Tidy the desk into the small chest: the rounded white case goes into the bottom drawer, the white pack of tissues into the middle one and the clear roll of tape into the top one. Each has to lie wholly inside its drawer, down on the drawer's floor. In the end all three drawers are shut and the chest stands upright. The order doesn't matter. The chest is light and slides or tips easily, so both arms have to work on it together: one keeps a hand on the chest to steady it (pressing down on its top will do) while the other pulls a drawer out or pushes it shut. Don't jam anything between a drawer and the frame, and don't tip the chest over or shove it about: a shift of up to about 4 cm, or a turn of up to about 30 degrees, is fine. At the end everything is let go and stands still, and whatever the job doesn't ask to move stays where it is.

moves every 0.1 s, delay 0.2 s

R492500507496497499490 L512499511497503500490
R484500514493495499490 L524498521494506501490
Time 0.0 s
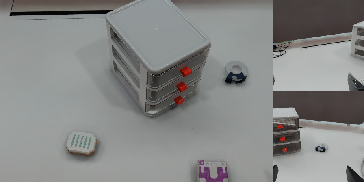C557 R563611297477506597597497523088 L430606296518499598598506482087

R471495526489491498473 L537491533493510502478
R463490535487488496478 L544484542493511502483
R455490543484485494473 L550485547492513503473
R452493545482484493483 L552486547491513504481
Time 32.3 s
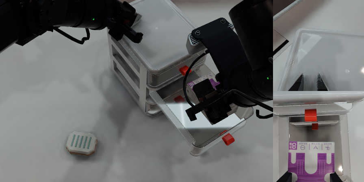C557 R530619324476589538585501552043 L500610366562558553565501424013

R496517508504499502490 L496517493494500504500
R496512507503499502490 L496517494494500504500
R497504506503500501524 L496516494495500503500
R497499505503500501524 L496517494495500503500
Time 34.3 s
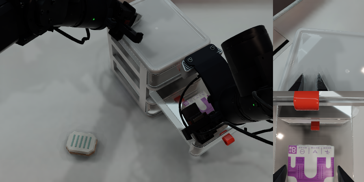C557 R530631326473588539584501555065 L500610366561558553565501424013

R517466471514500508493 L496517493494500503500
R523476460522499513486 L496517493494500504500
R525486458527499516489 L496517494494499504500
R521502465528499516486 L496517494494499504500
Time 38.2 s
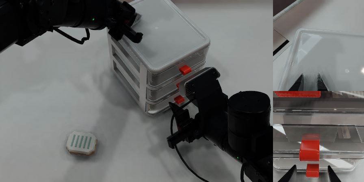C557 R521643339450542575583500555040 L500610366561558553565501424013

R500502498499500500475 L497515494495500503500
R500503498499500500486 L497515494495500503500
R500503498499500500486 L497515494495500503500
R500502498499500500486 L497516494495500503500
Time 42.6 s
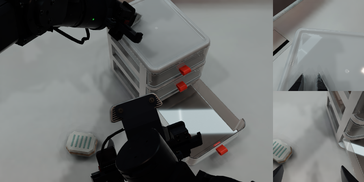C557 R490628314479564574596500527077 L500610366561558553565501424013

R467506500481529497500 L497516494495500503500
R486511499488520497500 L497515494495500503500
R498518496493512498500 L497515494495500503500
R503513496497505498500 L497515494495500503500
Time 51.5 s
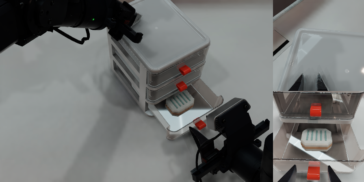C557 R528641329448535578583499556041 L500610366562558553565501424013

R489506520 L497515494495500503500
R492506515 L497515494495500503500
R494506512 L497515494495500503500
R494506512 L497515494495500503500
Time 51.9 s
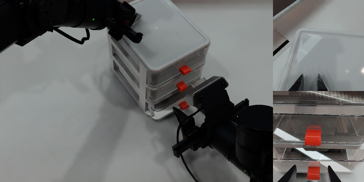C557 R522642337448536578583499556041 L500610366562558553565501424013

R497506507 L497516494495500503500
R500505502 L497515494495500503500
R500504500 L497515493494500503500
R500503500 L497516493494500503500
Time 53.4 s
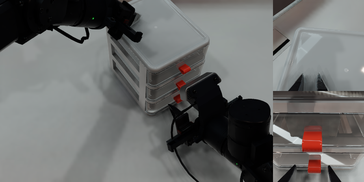C557 R522644338449538577583500555041 L499610366560560553565500424013

R519469471502499501536 L489466484501500499540
R514478477500499500521 L483464477504501498540
R507491487499499499511 L483467478505501497540
R503499494 L486472483505501496534
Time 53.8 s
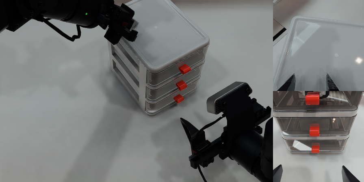C557 R530632326448535578584501555087 L495605357557568547566497425053

R502504497 L494479492505501496522
R501502498 L501481500505501496509
L504481504506501496500
L504482503505501496500
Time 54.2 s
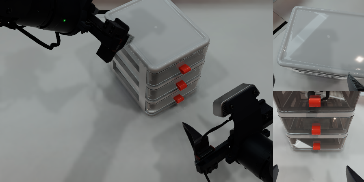C557 R530631325448536578583501555087 L490603352556568547566497425086

L504481504505501496500
L504482503505501496500
L503484502505501497500
L502489502503501498500
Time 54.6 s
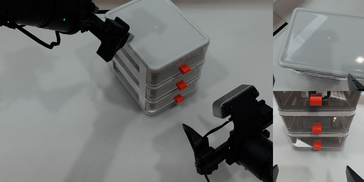C557 R530632325448536577583501556087 L490601353557566549566498425087

L501496501
hold
hold
hold
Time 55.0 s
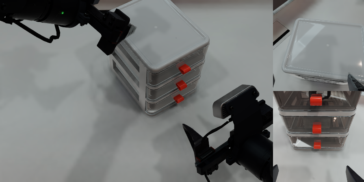C557 R530632324448536577583501556087 L491598353559563550566499424087

hold
hold
hold
hold
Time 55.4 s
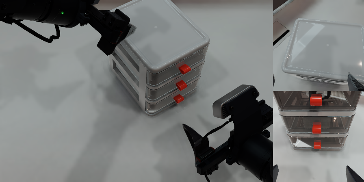C557 R530632324448536577583501556087 L491598353559563550565499424087

hold
hold
hold
hold
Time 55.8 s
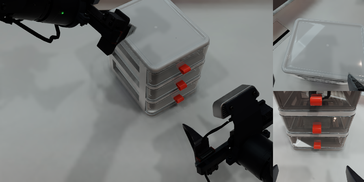C557 R530632324448536577583501556087 L491598353559563550565499424087

hold
hold
hold
hold
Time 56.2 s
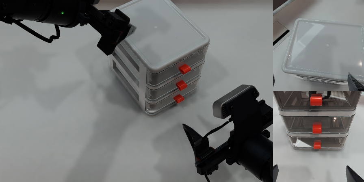C557 R530632324448536577583501556087 L491598353559563550565499424087

done
